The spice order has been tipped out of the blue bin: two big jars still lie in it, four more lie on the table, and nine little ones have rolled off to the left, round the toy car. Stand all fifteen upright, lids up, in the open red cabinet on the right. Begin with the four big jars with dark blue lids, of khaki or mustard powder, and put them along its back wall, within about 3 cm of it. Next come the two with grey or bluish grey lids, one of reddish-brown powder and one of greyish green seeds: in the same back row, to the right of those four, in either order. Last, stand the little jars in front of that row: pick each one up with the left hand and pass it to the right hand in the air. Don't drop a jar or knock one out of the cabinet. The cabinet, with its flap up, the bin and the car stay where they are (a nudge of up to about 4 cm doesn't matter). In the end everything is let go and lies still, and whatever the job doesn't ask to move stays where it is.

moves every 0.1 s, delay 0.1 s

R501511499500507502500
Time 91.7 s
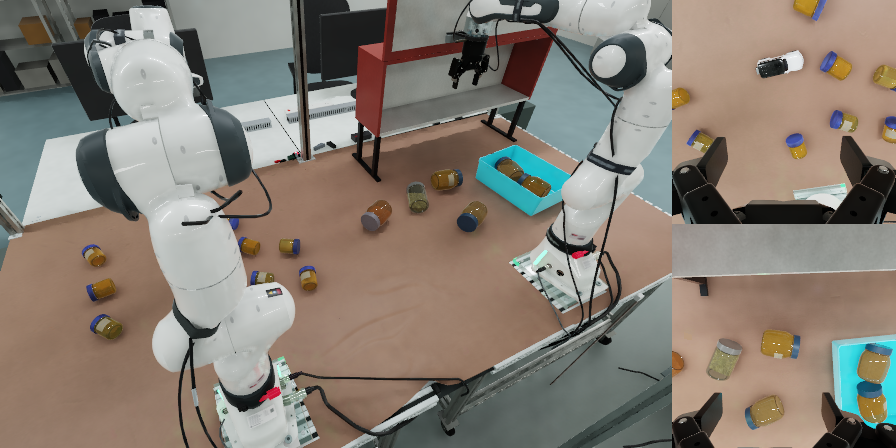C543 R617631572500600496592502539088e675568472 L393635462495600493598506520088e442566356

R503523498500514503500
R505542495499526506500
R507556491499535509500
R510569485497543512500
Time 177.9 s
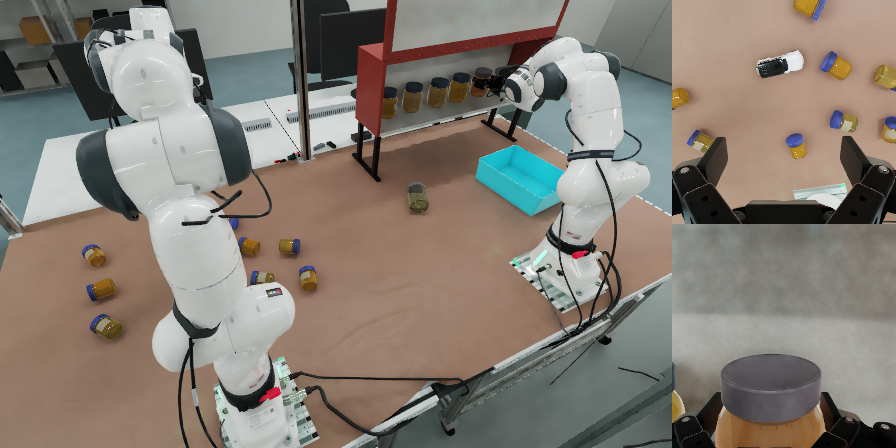C543 R669657676463503593593498538086e675597515 L393635462495600493598506520088e442566356

R498513510
R498513510
R498512509499500501514
R499510507
R500506505
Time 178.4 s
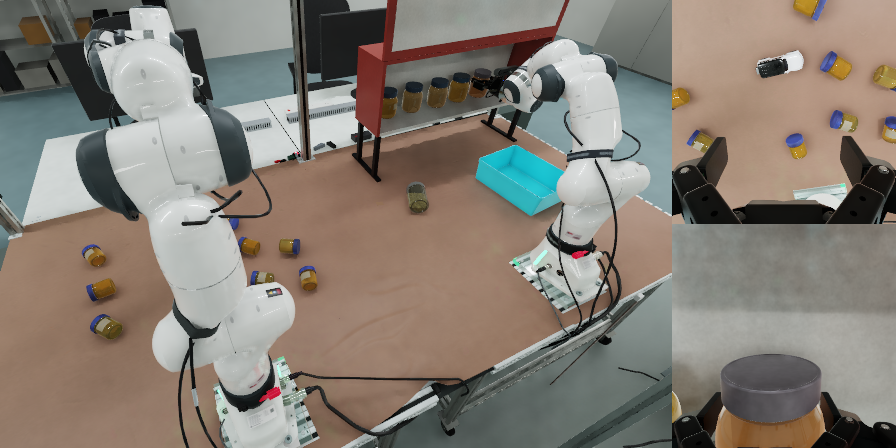C543 R668659678462503593593499538086e675599516 L393635462495600493598506520088e442566356

R500505501
R500506498
R500507496
R500507496
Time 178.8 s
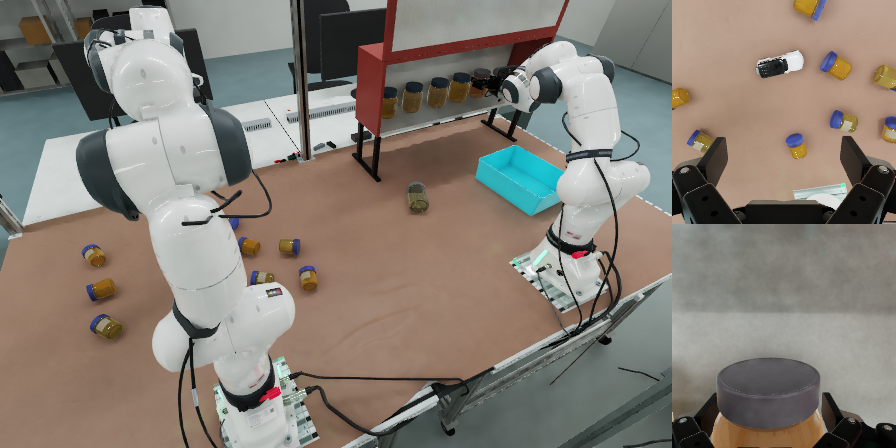C543 R668658680462502593593500538088e674601518 L393635462495600493598506520088e442566356

R500506496
R500506496
R500504496
R500501497
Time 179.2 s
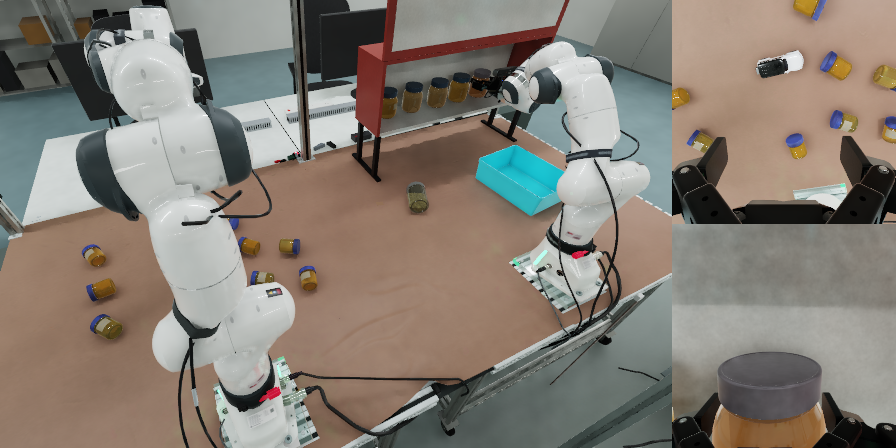C543 R669660679463503593593499538088e674601518 L393635462495600493598506520088e442566356

R501498493
R503497489
R507496478
R511493468
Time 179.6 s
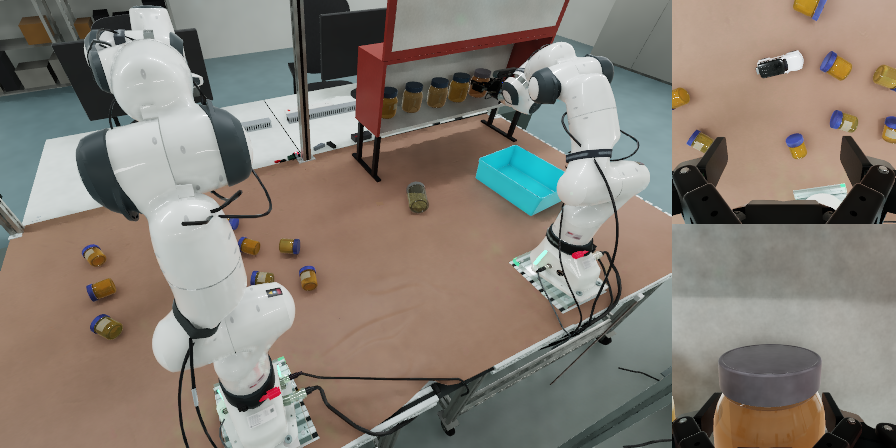C543 R669662678463505593593499537088e674599517 L393635462495600493598506520088e442566356

R513491450499499500500
R514490435498498500500
R494495419488496500500
R472500407479492501500
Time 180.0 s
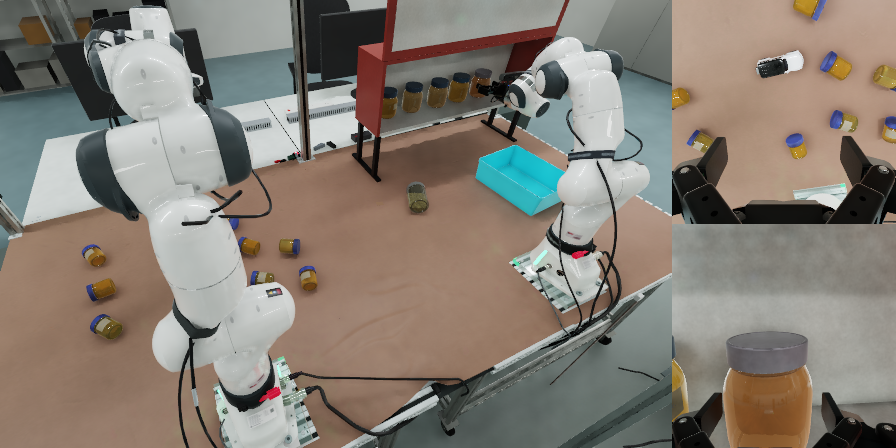C543 R676664667465508593594503535088e675591510 L393635462495600493598506520088e442566356

R450504402470490502500
R438505401466489503500
R434507404466489503500
R435511407466490502500
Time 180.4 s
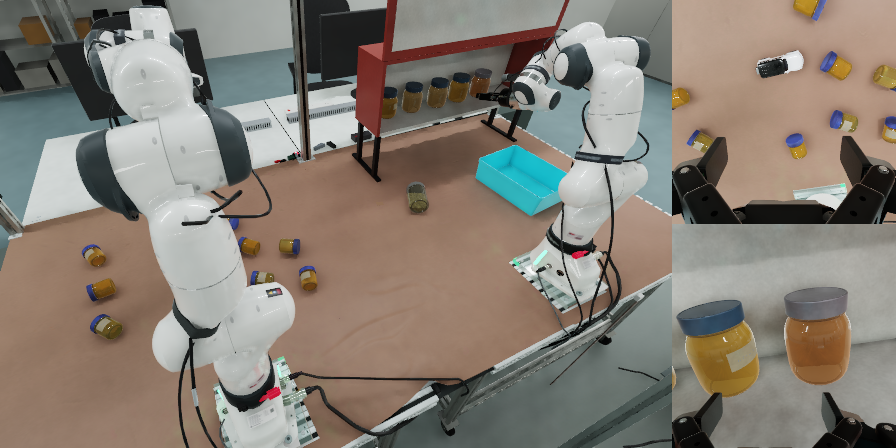C543 R665668644458534584591516538088e676579497 L393635462495600493598506520088e442566356

R439516410468491501500
R442520412470492500500
R444522414472492499500
R446523414473492498500
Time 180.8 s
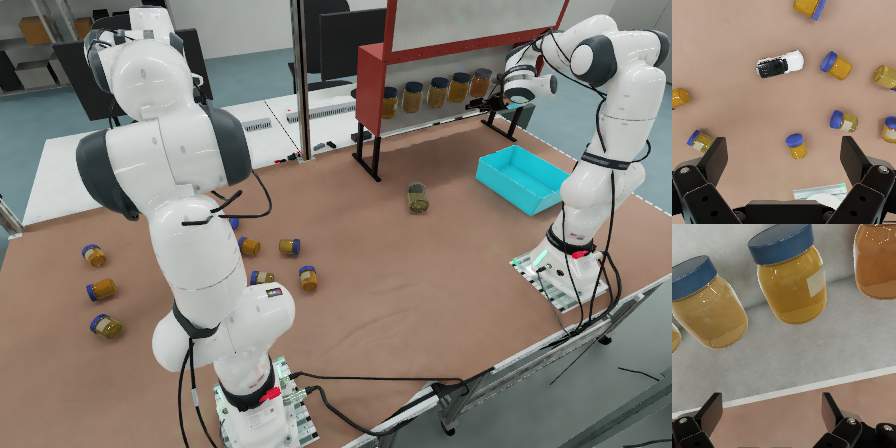C543 R644676617452562562588534534088e676572483 L393635462495600493598506520088e442566356

R447523415475493497500
R448522415476494496500
R448521415476494495500
R449520415476494494500
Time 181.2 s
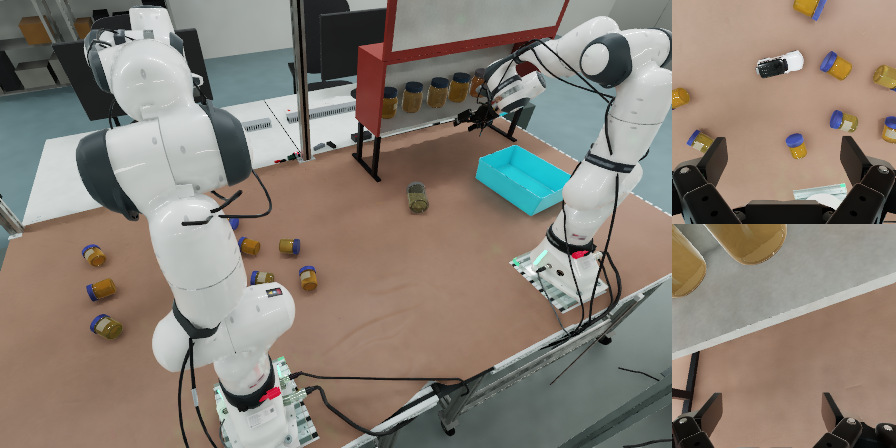C543 R631686597451576542587541527088e675569477 L393635462495600493598506520088e442566356

R449517415475495494500
R449515414473495494500
R450513413471496493500
R452511414470496491500
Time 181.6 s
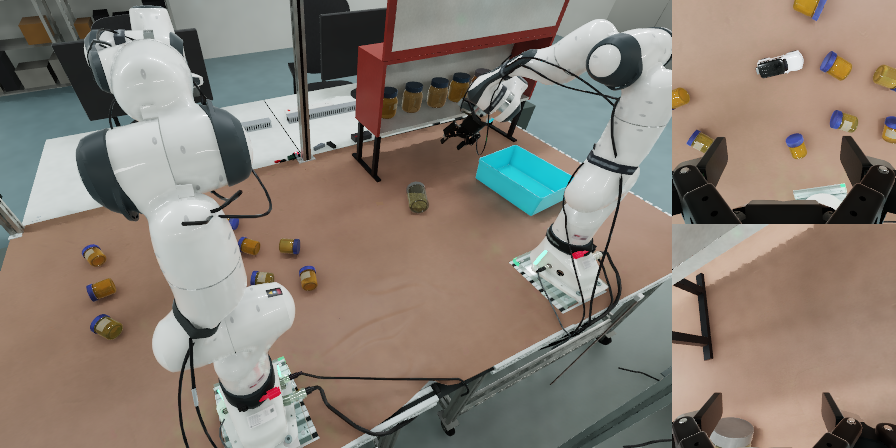C543 R612695570455588513589543514088e674568473 L393635462495600493598506520088e442566356

R453510415469497489500
R453510417469497488500
R455516429472497488500
R458525441476497488500
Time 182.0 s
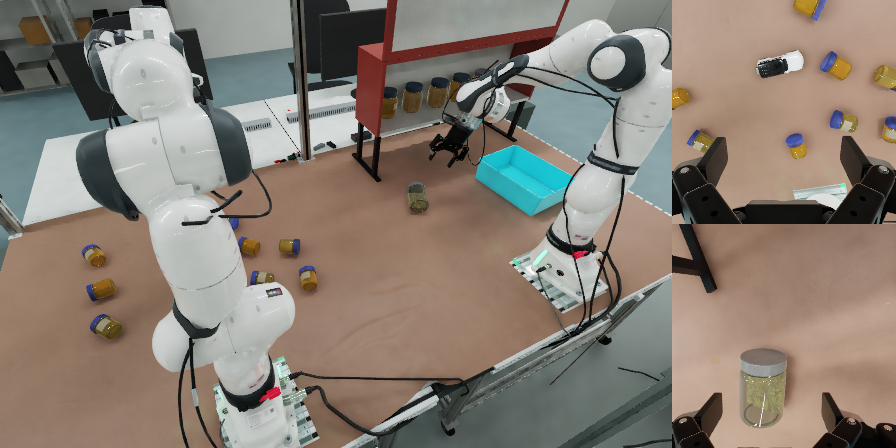C543 R600699546462591486592539501088e672569472 L393635462495600493598506520088e442566356

R467534462483497490500
R474540478488496492500
R484529491494496495500
R490516498496496497500
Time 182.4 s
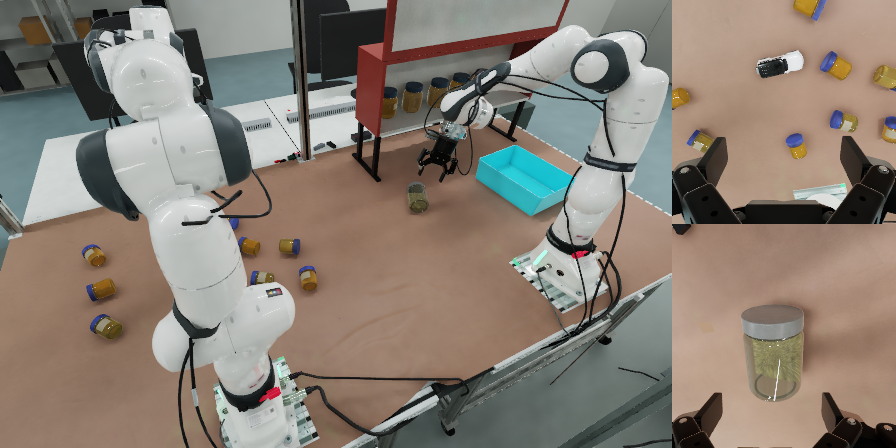C543 R590708533469590470595531495088e664572477 L393635462495600493598506520088e442566356

R493503501498497499500
R494495500499497500500
R495492499499497500500
R496492498499497500500
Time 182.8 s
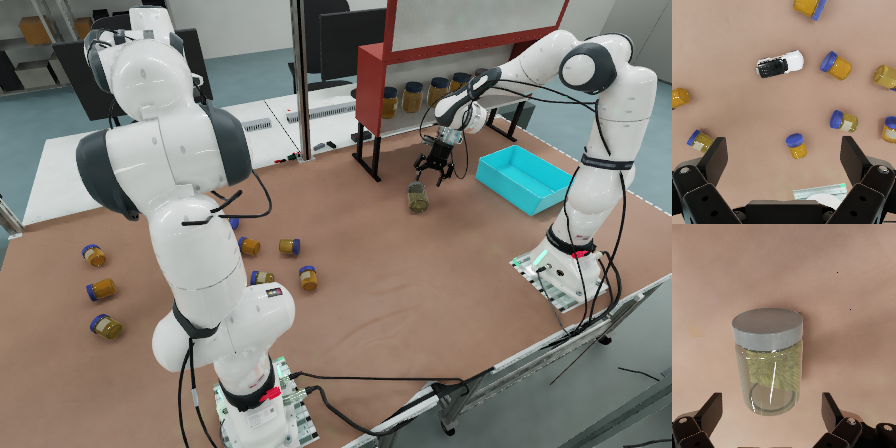C543 R589711533471590467595529495088e661574481 L393635462495600493598506520088e442566356

R497494498
R500497499
R503499499
R504500500
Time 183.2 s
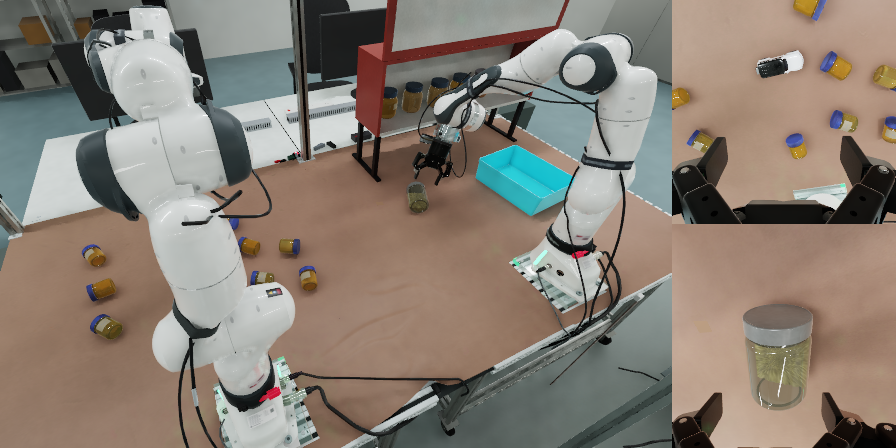C543 R587710532471589466595530496088e661574481 L393635462495600493598506520088e442566356

R503500500
hold
hold
hold
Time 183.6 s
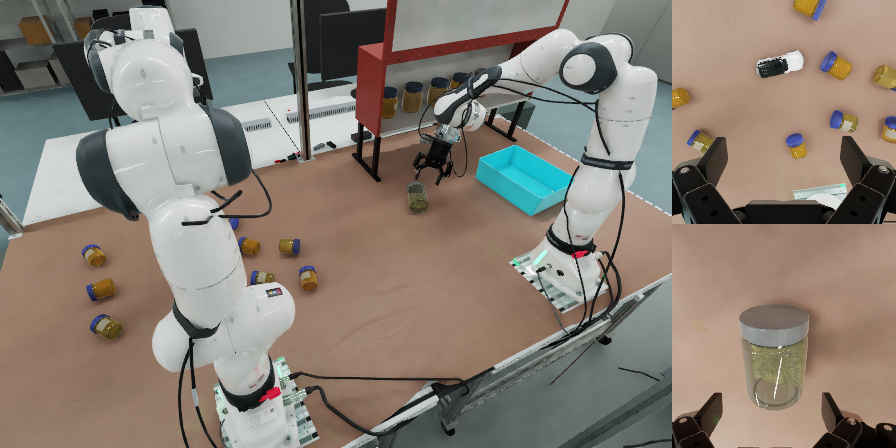C543 R588710533472590466596529497088e661574481 L393635462495600493598506520088e442566356

hold
R496512500
R492525500
R490533500
R487540502
R485540503
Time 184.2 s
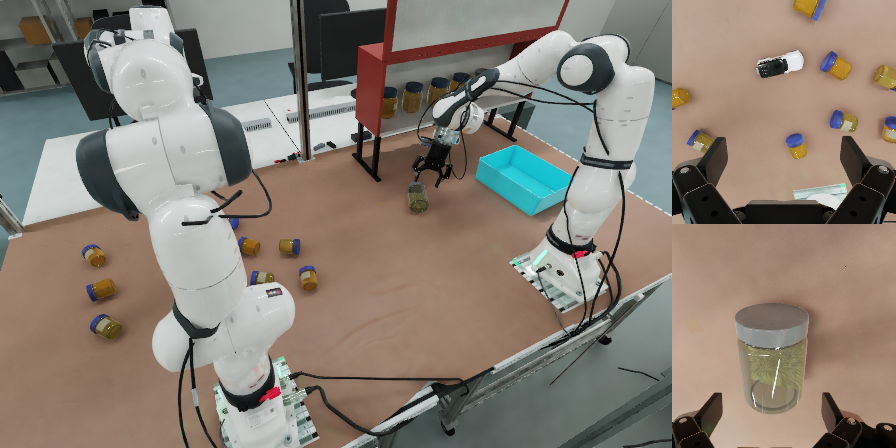C543 R588714531473590466596528497088e660575482 L393635462495600493598506520088e442566356

R484538505
R483532506501501503500
R483528506501501504500
R484524505501501504500
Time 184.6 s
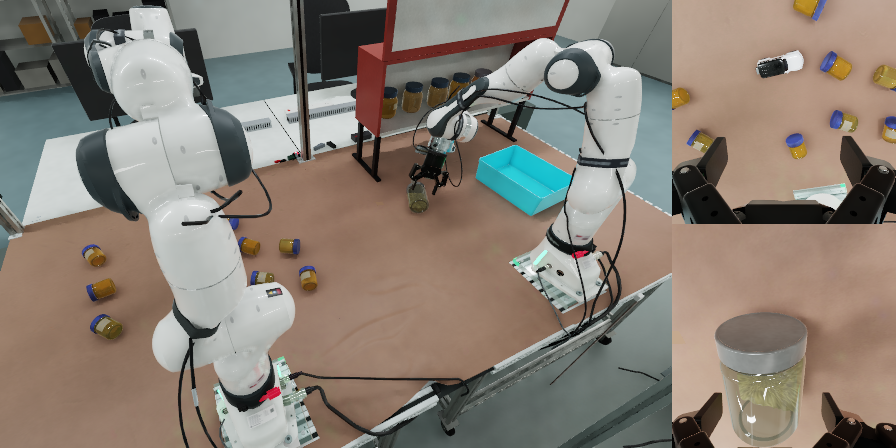C543 R586723531475590465597526497088e655579487 L393635462495600493598506520088e442566356

R485522504501501504500
R486520504501501504500
R487520504501501504500
R488518503502500504500
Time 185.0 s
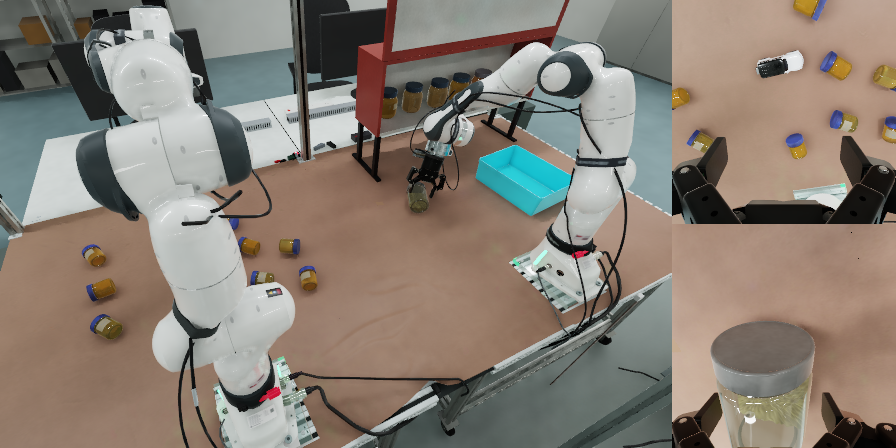C543 R585727532474590465596526497088e653582489 L393635462495600493598506520088e442566356

R489517503502500504500
R490515503502500503500
R491514503501501503500
R492513503501501503500
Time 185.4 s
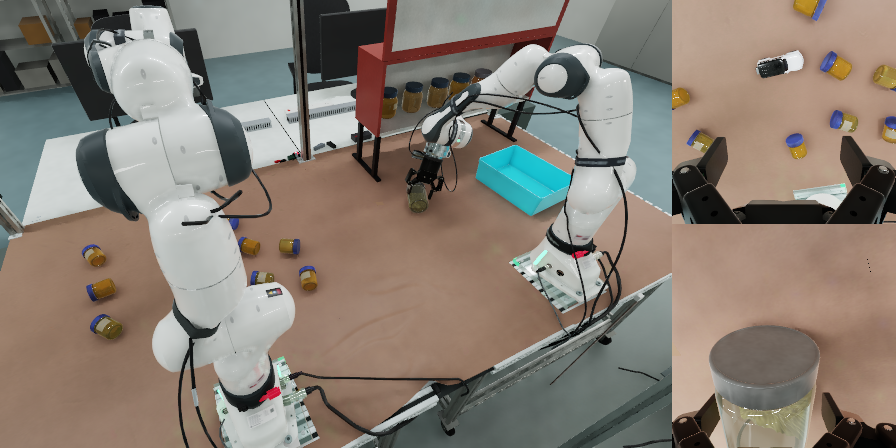C543 R583728532474590465596527497088e652583490 L393635462495600493598506520088e442566356

R492513503501501503500
R493512502501501503500
R493512502501501503500
R494511502
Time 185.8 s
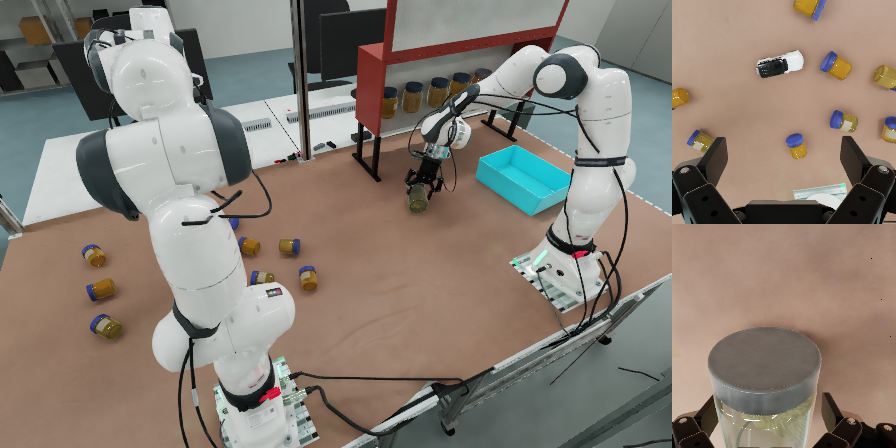C543 R583729532473590466596528497088e651584490 L393635462495600493598506520088e442566356

R497508502
R498503503
R499499503
R500496502
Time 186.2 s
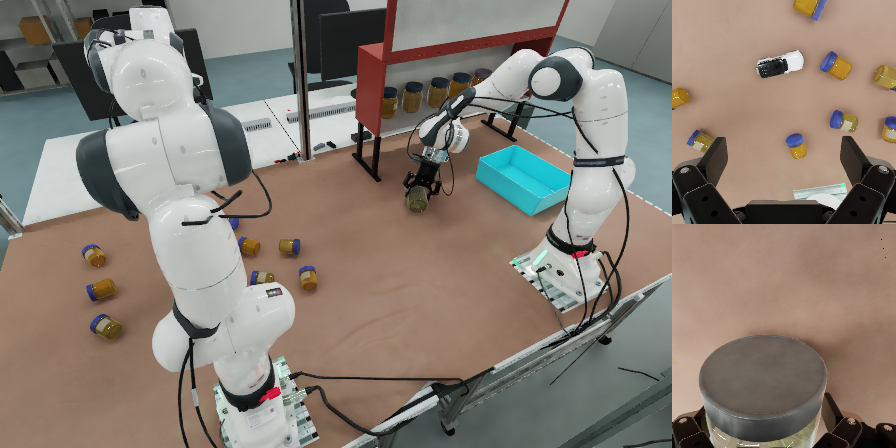C543 R581732532472590466596529497088e649585491 L393635462495600493598506520088e442566356

R501496500
R501497498
R501497498
R501497498
R501497498
R501497498
R501497498
R501497498
R501497498
R501497498
R501497498
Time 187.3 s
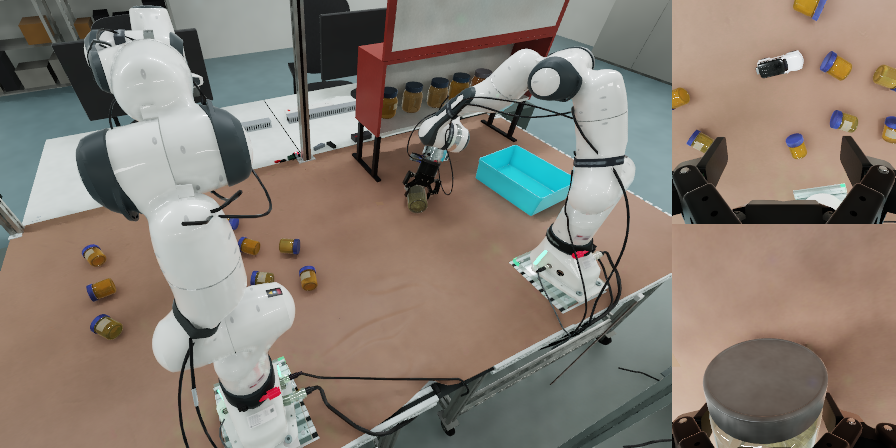C543 R581732533471590467596529497088e649585491 L393635462495600493598506520088e442566356

R502498498
R502499499
R502500499
R502501499
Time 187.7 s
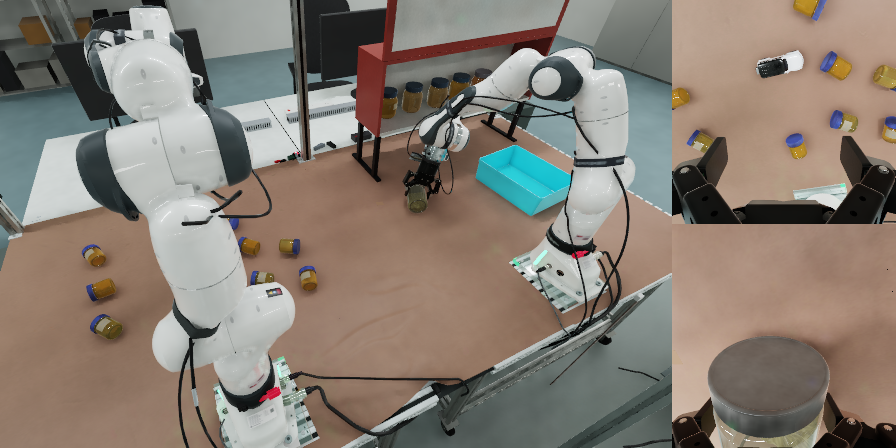C543 R581731533471590466596529497088e650585491 L393635462495600493598506520088e442566356

R502501499
hold
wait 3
R499500500501500500493
R500500500500500500493
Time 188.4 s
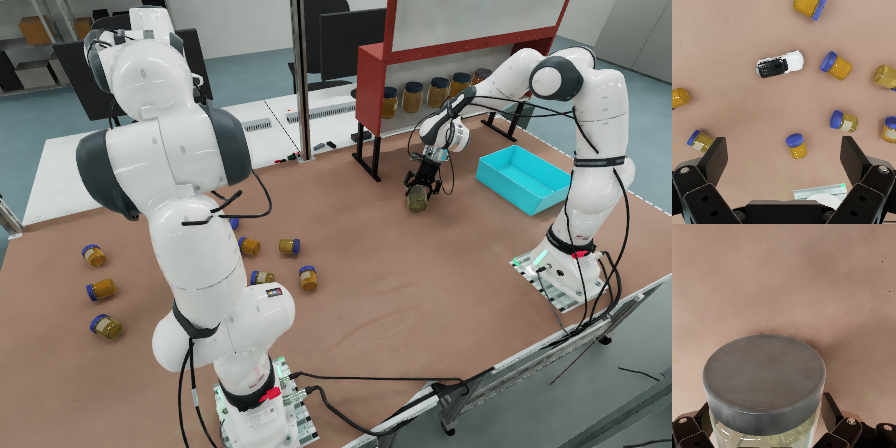C543 R582731532471590466596529496088e650585491 L393635462495600493598506520088e442566356

R500499500500500500489
hold
R501499500500500500460
R501498500500500500460
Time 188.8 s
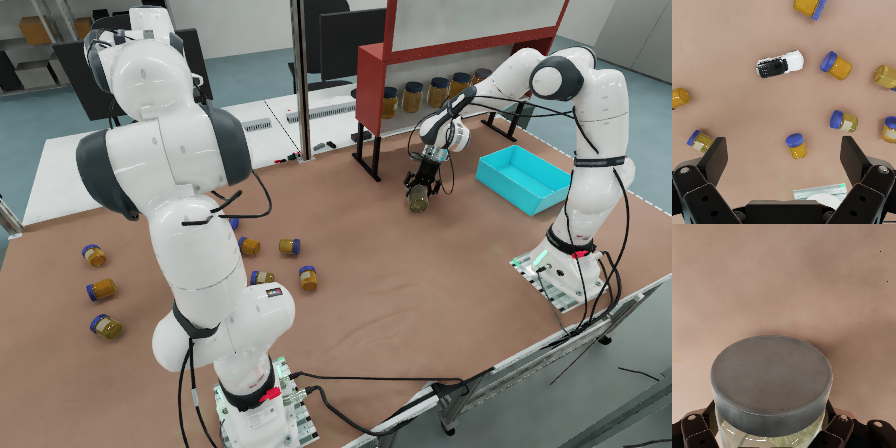C543 R581731532471590466596529496081e650585491 L393635462495600493598506520088e442566356

R502490500500500500460
R503481500
R507464502501500500490
R510448504
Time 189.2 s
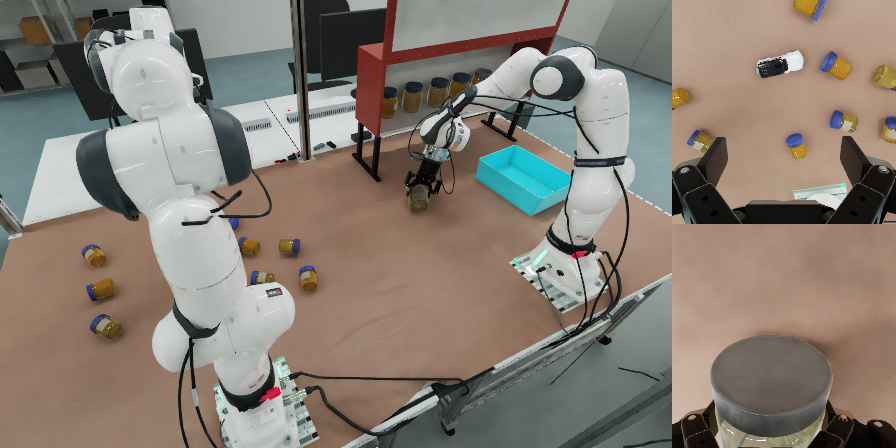C543 R582729533471590467596529496081e652583489 L393635462495600493598506520088e442566356

R527445520507498501490
R543448535512497502490
R558458547517496502490
R565468553519495502490
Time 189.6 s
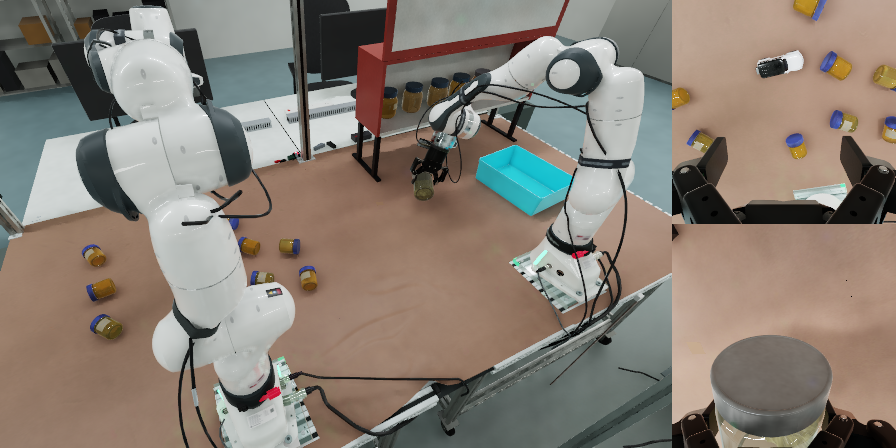C543 R590715541468591474594534500081e659577484 L393635462495600493598506520088e442566356

R567475557520495502490
R565478558521494501490
R563477559521494501490
R561475559521495501490
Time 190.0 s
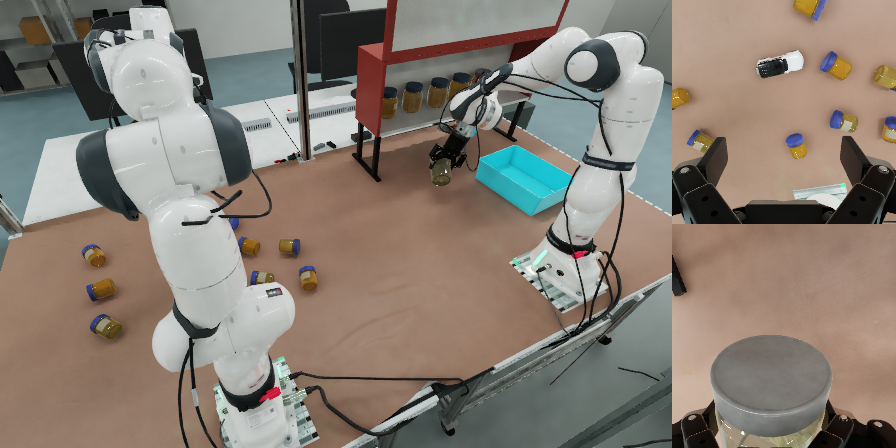C543 R610710558465593492593536510081e667572480 L393635462495600493598506520088e442566356

R560472559521495501490
R560470559521496502490
R558468558520497503490
R557466558520498504490
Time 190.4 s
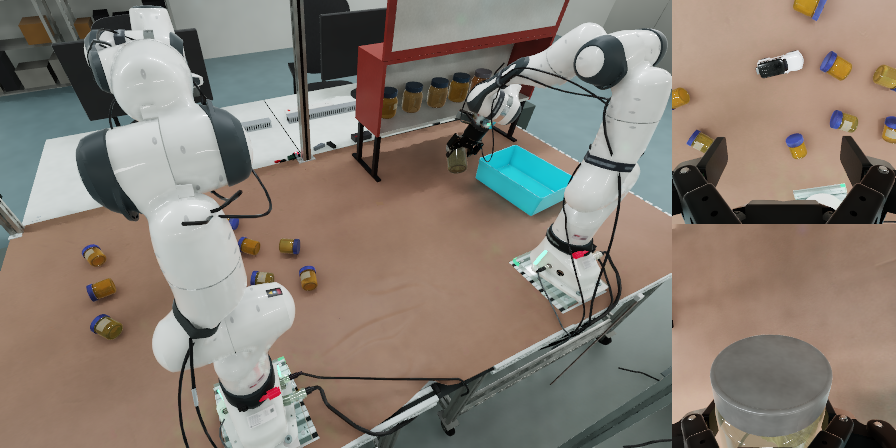C543 R629704575463593509592534520081e674570479 L393635462495600493598506520088e442566356

R557465558520498504490
R557464559520499504490
R557462560520499504490
R557460563521500504490
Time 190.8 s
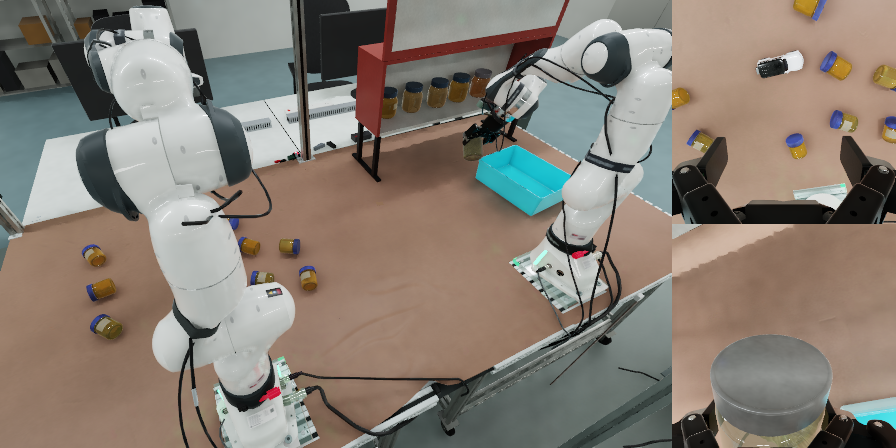C543 R648697589459588525590534527081e678569478 L393635462495600493598506520088e442566356

R557458564522500503490
R558458563522500503490
R560458562523501502490
R561458561523501501490
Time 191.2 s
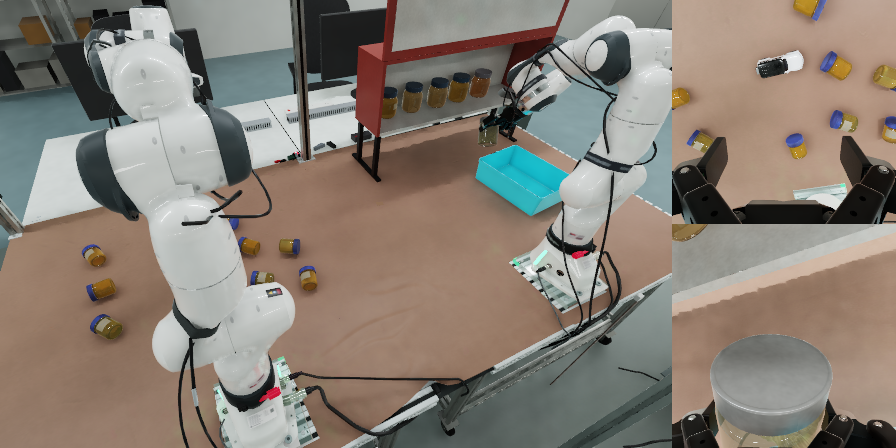C543 R666686603457579544589531533081e682569479 L393635462495600493598506520088e442566356

R562459560523501500490
R563459559524501499490
R564459559525502497490
R566460558526503496490
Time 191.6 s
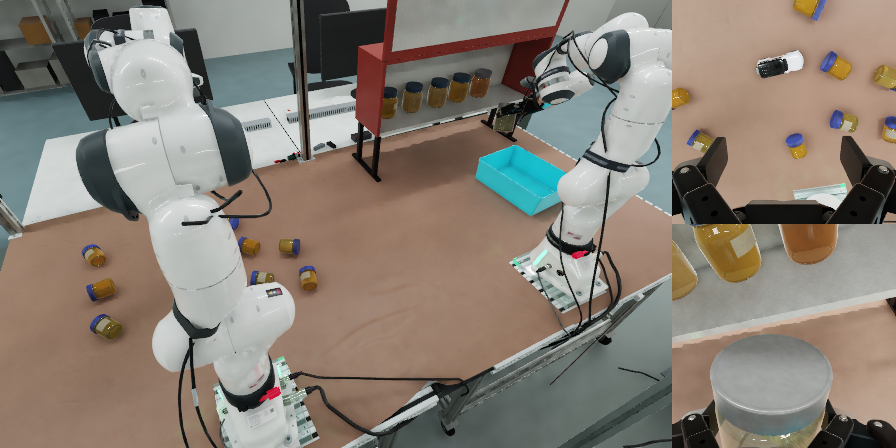C543 R686675616458566563590522537081e686570480 L393635462495600493598506520088e442566356

R566459558526504496490
R566459559527504495490
R560462563525504495490
R553465566523503495490
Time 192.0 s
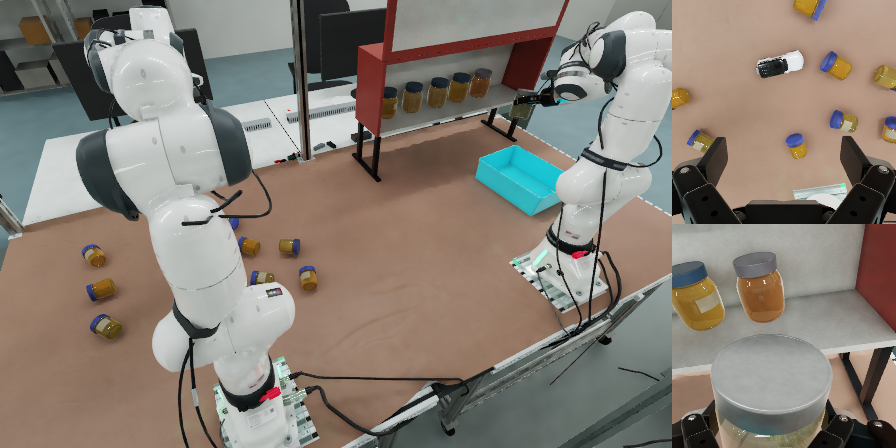C543 R705663627464548580593510536081e688572484 L393635462495600493598506520088e442566356

R535475565517502496490e508523542
R519484564512501496490e505525543
R507492550507500498490
R501496537504499499490
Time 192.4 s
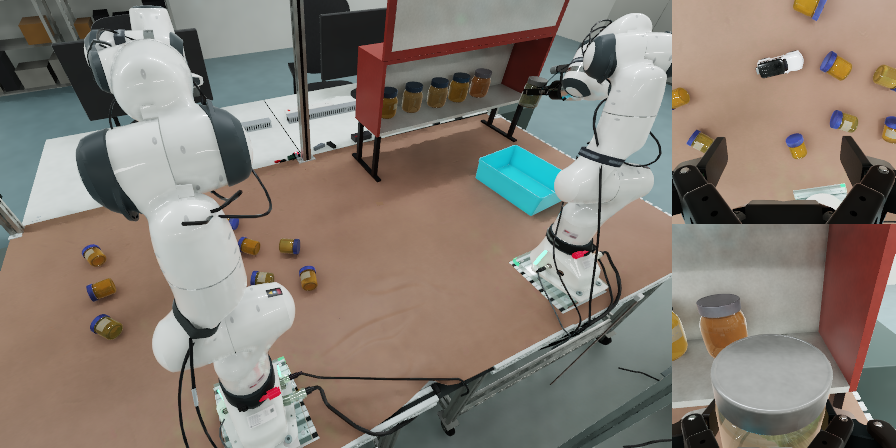C543 R714657640468537587594502534081e690575491 L393635462495600493598506520088e442566356

R500497526503499499490
R502495519
R504494516
R504493516
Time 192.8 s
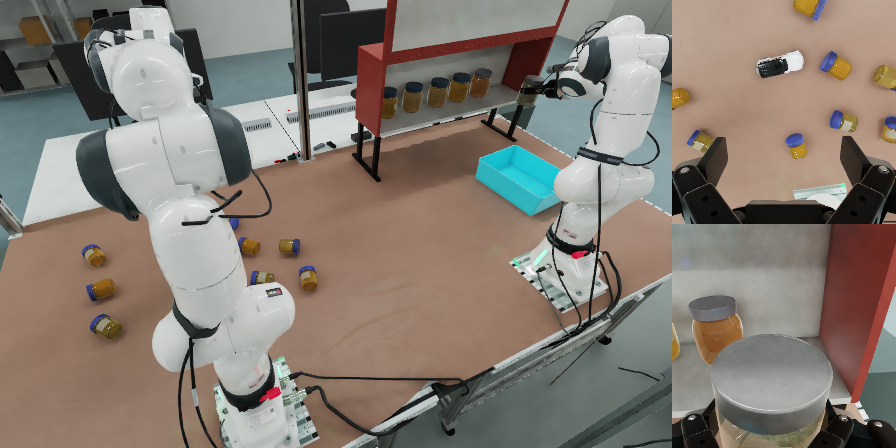C543 R713658643467537587594501535081e690577494 L393635462495600493598506520088e442566356

R503495514
R502498511
R500501507
R499502503
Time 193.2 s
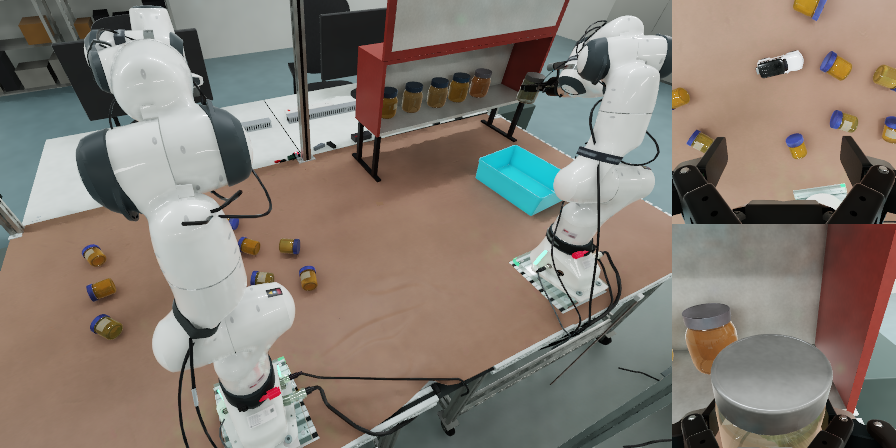C543 R714656647467535588594500535081e690578496 L393635462495600493598506520088e442566356

hold
R499499498
R500498497
R500497497
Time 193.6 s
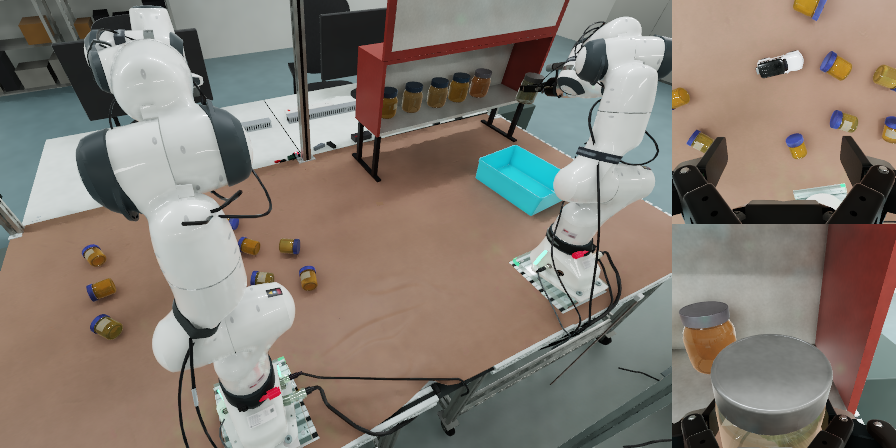C543 R714657647467535588594500535081e690579497 L393635462495600493598506520088e442566356

R500497497
R500497497
R500497497
R499497497
R499497497
R499498497
R499499497
R499500497
R499501497
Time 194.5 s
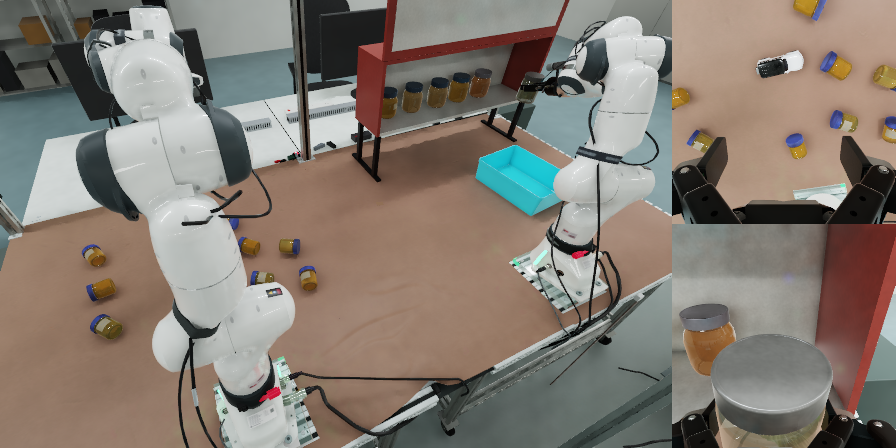C543 R714656647467535588594500535081e690578497 L393635462495600493598506520088e442566356

R499502497
R499502498
R499501498
hold
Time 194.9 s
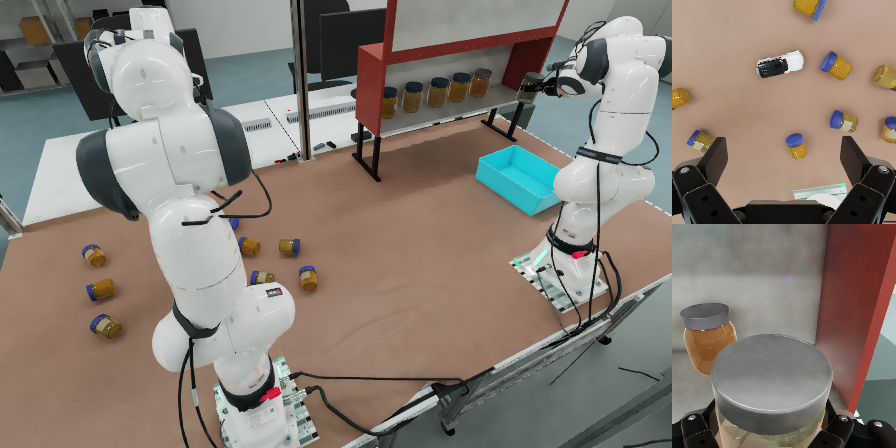C543 R714657647467535588594500535081e690578496 L393635462495600493598506520088e442566356

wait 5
R496501511
R493502521501499498490
R487503538501499497490
R484505554501499496490
